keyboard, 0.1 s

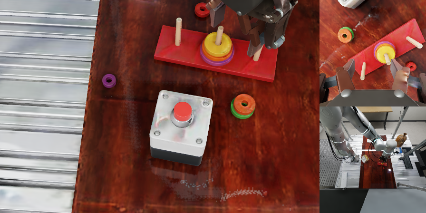R 102 461 341, 5 100 4, -69 0 73, 59. Camera 552, 0 89 45, 100 0 0

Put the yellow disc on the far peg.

> a1 f4 w6 x1
